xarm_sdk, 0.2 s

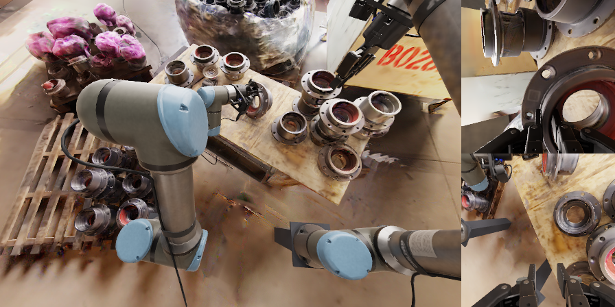R 469 -280 382, -23 31 -92, 53 -75 -39, 30. L 649 -73 147, 52 -71 -47, -29 38 -88, 15. Camera 71 7 762, 38 5 -92, 6 -100 -3
right.set_servo_cartesian([469.0, -280.1, 382.1, -157.1, 0.4, 35.7])
right.set_gripper_position(295)
left.set_servo_cartesian([649.2, -73.2, 146.9, -118.3, -0.3, -143.6])
left.set_gripper_position(147)

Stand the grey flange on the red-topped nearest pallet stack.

right.set_servo_cartesian([469.1, -280.2, 382.1, -157.1, 0.5, 35.7])
right.set_gripper_position(292)
left.set_servo_cartesian([652.4, -76.9, 150.9, -119.8, 0.2, -143.7])
left.set_gripper_position(0)
